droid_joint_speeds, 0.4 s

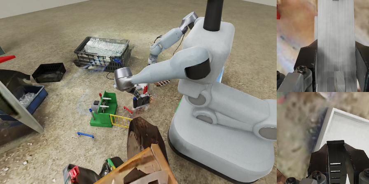R joints -1 33 -71 92 -7 -7 -43, 422 -249 162, 13 19 -97, 86 46 20, 15. L joints -2 -74 88 -55 -28 -17 50, 373 -28 108, -36 -44 -82, -77 63 0, 29. Camera -36 773 1090, 34 -62 -71, -88 -48 0

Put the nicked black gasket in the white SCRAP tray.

[0.11, 0.22, -0.09, -0.11, -0.23, -0.04, -0.19, 1.00, 0.00, 0.00, 0.00, 0.00, 0.00, 0.00, 0.00, 1.00]
